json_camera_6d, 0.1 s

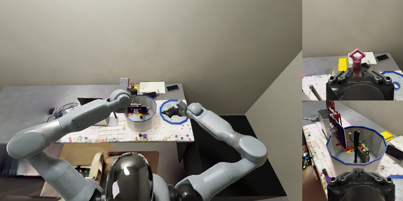R 84 97 1096, -64 11 76, 52 -67 53, 0. L -119 -76 923, 7 -25 97, 100 5 -6, 20. Camera 1164, -2 -64 -77
{"right": {"position": [0.084, 0.097, 1.096], "rotation": [-0.564, -0.736, -0.375, 0.517, -0.669, 0.534], "gripper": 0.000}, "left": {"position": [-0.119, -0.076, 0.923], "rotation": [0.039, -0.968, -0.249, 0.997, 0.054, -0.056], "gripper": 0.020}}

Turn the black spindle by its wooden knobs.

{"right": {"position": [0.084, 0.097, 1.096], "rotation": [-0.564, -0.736, -0.375, 0.518, -0.668, 0.534], "gripper": 0.000}, "left": {"position": [-0.113, -0.072, 0.931], "rotation": [0.035, -0.966, -0.256, 0.997, 0.052, -0.061], "gripper": 0.000}}
